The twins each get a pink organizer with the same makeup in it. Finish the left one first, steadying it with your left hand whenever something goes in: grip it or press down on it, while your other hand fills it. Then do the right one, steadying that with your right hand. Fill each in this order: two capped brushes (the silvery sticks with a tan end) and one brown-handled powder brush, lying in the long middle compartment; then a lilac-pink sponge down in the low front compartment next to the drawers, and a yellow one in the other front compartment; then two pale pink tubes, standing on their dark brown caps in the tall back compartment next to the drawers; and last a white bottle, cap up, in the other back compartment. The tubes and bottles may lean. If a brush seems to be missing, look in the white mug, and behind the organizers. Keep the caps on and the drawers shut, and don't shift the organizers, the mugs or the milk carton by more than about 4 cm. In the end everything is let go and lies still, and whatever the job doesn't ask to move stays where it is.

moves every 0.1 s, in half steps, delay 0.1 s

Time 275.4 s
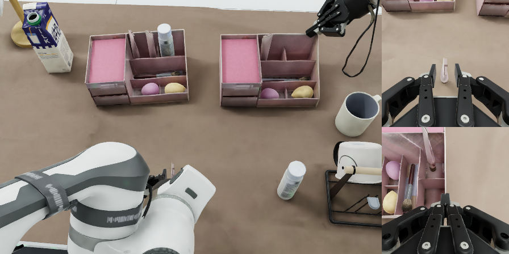C560 R571688431436577502503500600003e617615312 L483687332497572569600500504035e396580236

L496500502506504499500
L496500502506504499466
L494500503506504499466
L492500503504502500467
L492500501502500500483
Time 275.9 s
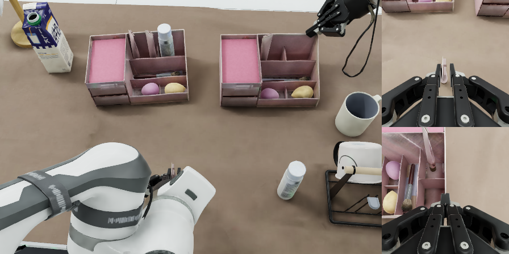C560 R571688431436577502503500600003e617615312 L483687332498571570600500502004e397580236

L494498501
L494498501
L494498501
L494498501
L494498501
L494498501
L496498500
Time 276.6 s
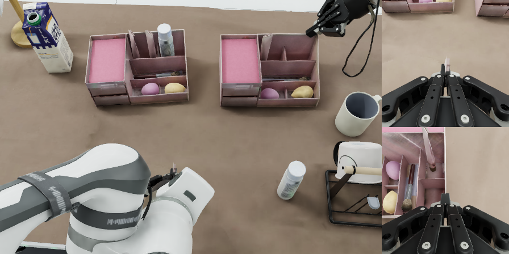C560 R571688431436577502503500600003e617615312 L482687332498571570600500502003e396580236

hold
L502478504
L507458505500502500498
L527434530500506500498
L547416550498508500498
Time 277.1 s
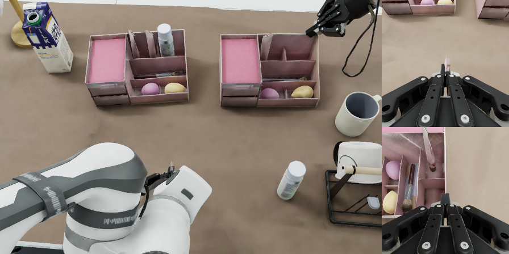C560 R571688431436577502503500600003e617615312 L482685334498570571600500503003e396581235

L564418565496510500498
L569432570494508503498
L571452574492508505498
L561478557490506505498
L566488562490506505498
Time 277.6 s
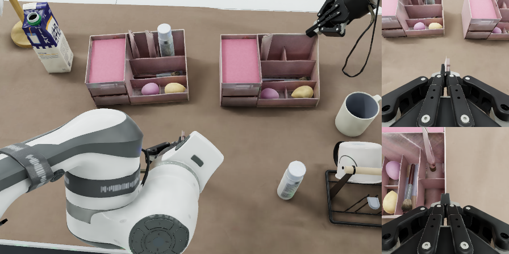C560 R571688431436577502503500600003e617615312 L489670344503568573600498498003e396580237

L570488568490506505498
L575482578492508505498
L566486566492508505498
L569488570494508505498
L571486574494508505498
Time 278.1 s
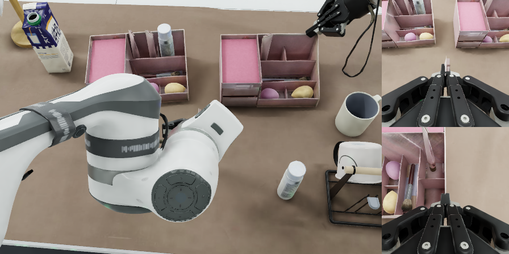C560 R571688431436577502503500600003e617615312 L497665354505569572600498495003e403578247

L576482582494508505498
L565488571494508505498
L567490574495508507498
L569490576495508507498
L574486584495506507498
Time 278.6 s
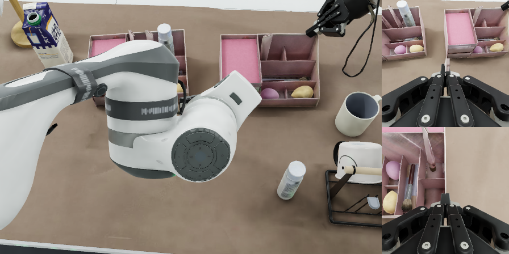C560 R571688431436577502503500600003e617615312 L506661365508569572600498491003e408577258

L563492571494504505498
L565494574494506505498
L567494578495506507498
L572490586495506507498
L563496575495506507498
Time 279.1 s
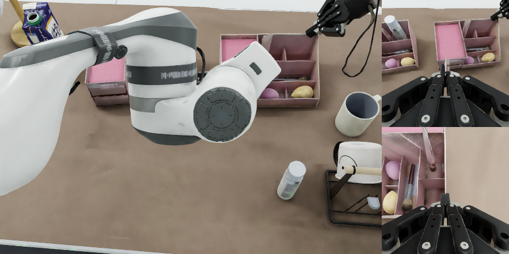C560 R571688431436577502503500600003e617615312 L515656376511569571599498487003e413578270

L565500576494506505498
L567502580494506505498
L570498588494506505498
L561502575495504507498
L563508579495506507498
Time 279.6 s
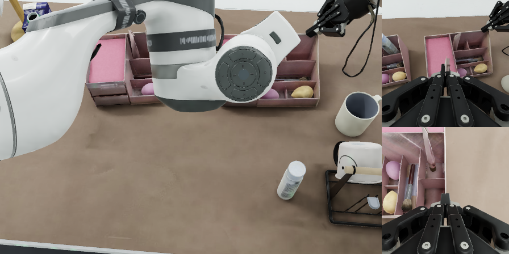C560 R571688431436577502503500600003e617615312 L524652388513569571599498484003e417581282

L569510580495506507498
L576510586494506505498
L567514570494504505498
L569522574494504505498
L569526580495506507498
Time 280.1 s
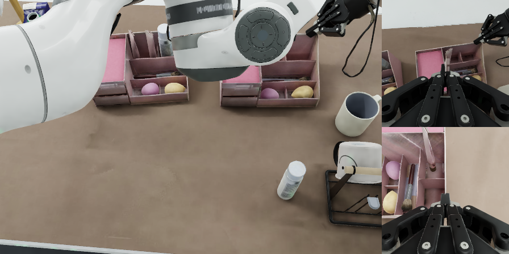C560 R571688431436577502503500600003e617615312 L533649400516569570598498480003e423587294

L574528588497506506498
L563530575497504506498
L565544576495504507498
L565556576495506507498
L565560576495506507498
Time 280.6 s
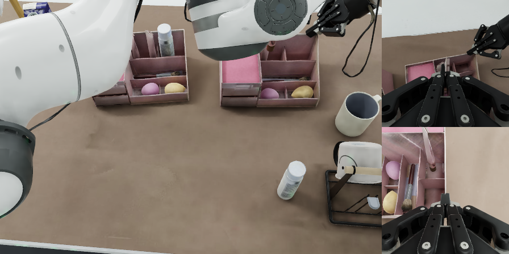C560 R571688431436577502503500600003e617615312 L542649411518569570597498476003e429596304

L558560569495504507498
L545568554495502507498
L536570541497502506498
L525568530497502506498
L520562522497502506498
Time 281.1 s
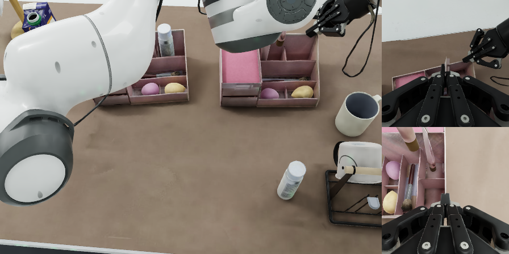C560 R571688431436577502503500600003e617615312 L549656420520570569596498474003e436606312

L518554518496502504498
L518550518
L518550518
L518552518
L520554516498504504498
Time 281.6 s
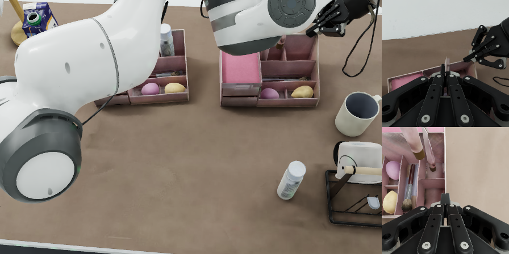C560 R571688431436577502503500600003e617615312 L550660422520570568596498474003e438609314

L520550516
L517544515
L515538513
L513536511
L513534511
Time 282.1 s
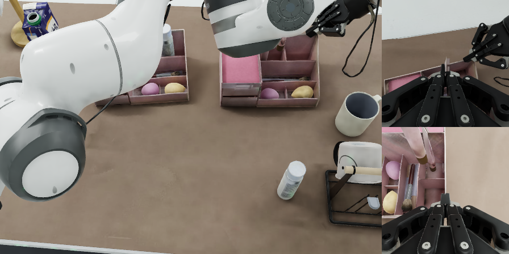C560 R571688431436577502503500600003e617615312 L551662422521570568596498473003e438611314

L513532511
L509522509
L505510508
hold
L496492500
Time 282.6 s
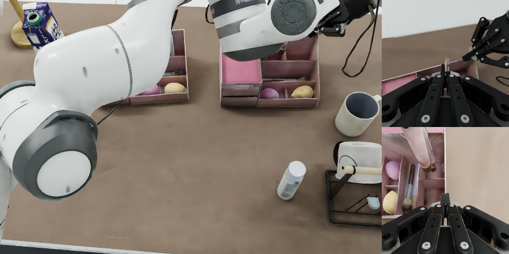C560 R571688431436577502503500600003e617615312 L553667424521571567596499471003e441614316

L494492497
L493496495
L493500493
L493500493
L495500494
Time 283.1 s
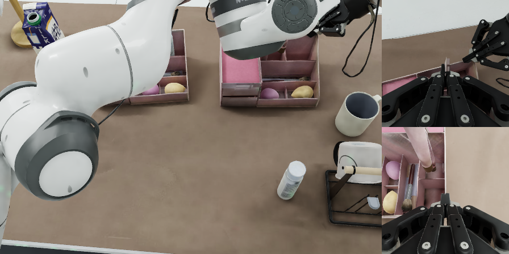C560 R571688431436577502503500600003e617615312 L553667424520571568596500472003e441615316

L495498494
L495498494
L495500494
L495502494
L497504494
L498504496
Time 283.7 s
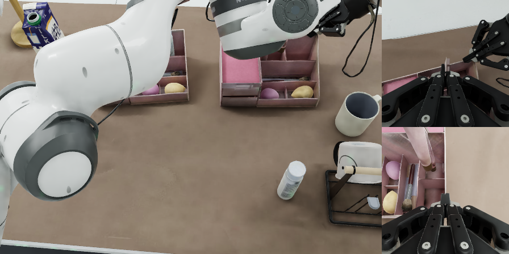C560 R571688431436577502503500600003e617615312 L553666424520571568596500472003e441614316

L498502498
hold
hold
hold
hold
hold
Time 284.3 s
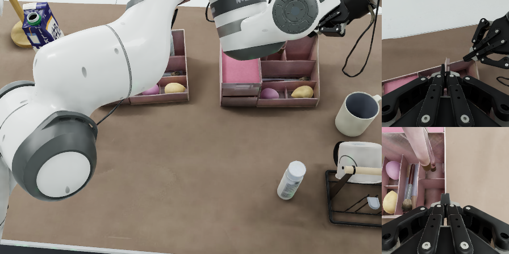C560 R571688431436577502503500600003e617615312 L553666424520571568596501472003e441614316

hold
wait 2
L502526500
L504552502
L504578504
L507594507
